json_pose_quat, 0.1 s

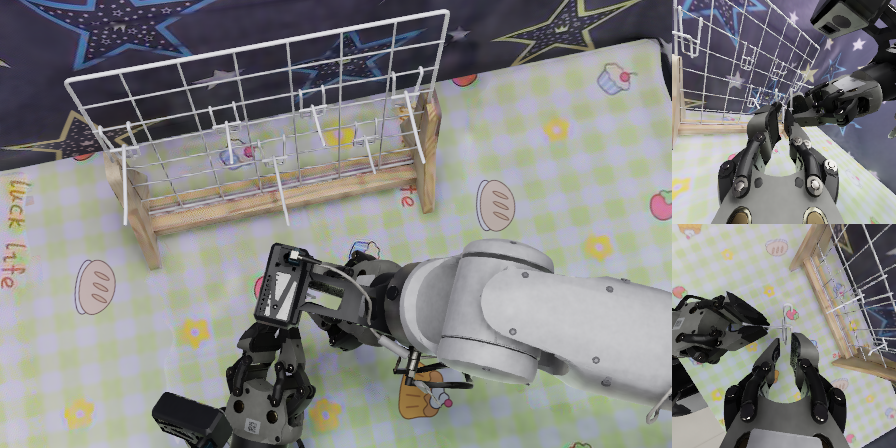R 439 35 187, 31 57 -76, 93 -36 11, 14. L 417 70 195, 90 -30 32, -41 -81 41, 2. Camera 221 43 1044, 32 -4 -95, -13 -99 0
{"right": {"position": [0.439, 0.035, 0.187], "rotation": [0.151, -0.762, -0.547, -0.313], "gripper": 0.014}, "left": {"position": [0.417, 0.070, 0.195], "rotation": [0.302, 0.582, 0.037, 0.754], "gripper": 0.002}}

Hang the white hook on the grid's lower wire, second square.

{"right": {"position": [0.439, 0.011, 0.204], "rotation": [0.156, -0.764, -0.535, -0.325], "gripper": 0.019}, "left": {"rotation": [0.302, 0.582, 0.037, 0.755], "gripper": 0.000}}
